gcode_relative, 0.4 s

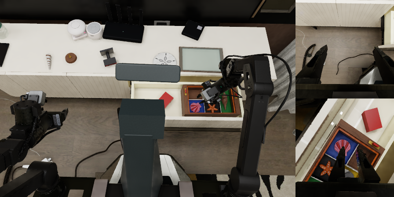R 340 -246 165, -23 58 -78, 84 53 15, 24. L 216 331 341, 67 2 -74, 3 -100 0, 88. Camera -5 -12 1069, 36 0 -93, 3 -100 1

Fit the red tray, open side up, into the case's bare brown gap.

T1 G91 G1 X9.2 Y-1.7 Z31.0 A9.2 B-5.4 C-13.5 S22.7
T2 G91 G1 X21.0 Y-42.8 Z-29.5 A0.6 B3.5 C-5.4 S70.9
